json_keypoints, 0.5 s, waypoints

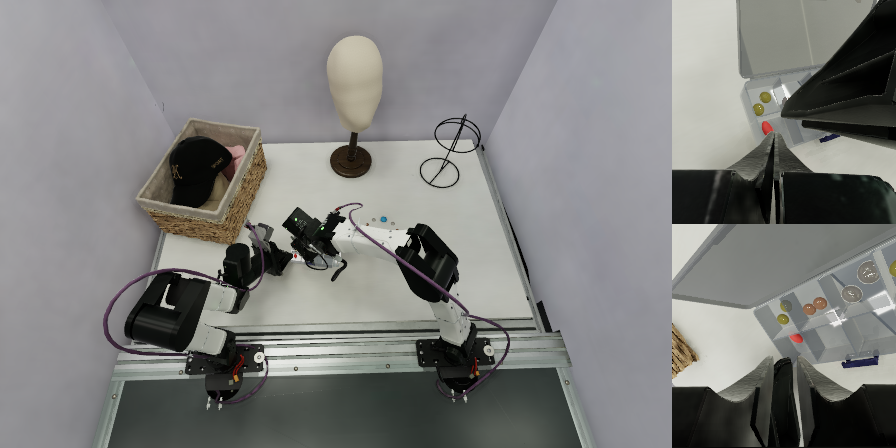R 295 112 53, 46 20 -86, -63 -61 -48, 19. L 284 145 39, 73 -61 -32, -50 -78 37, 0. Camera -170 16 945, 53 -1 -85, -3 -100 0
{"right": {"points": [239.9, 87.7, 156.4, 307.5, 123.4, 61.9, 283.2, 99.7, 43.5]}, "left": {"points": [197.4, 218.6, 77.7, 279.5, 137.6, 43.2, 289.4, 153.2, 35.7]}}

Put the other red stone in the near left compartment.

{"right": {"points": [290.5, -98.6, 204.9, 333.6, -71.1, 93.9, 306.5, -107.2, 84.1]}, "left": {"points": [192.7, 221.9, 70.1, 273.1, 142.2, 29.0, 282.4, 158.1, 21.2]}}
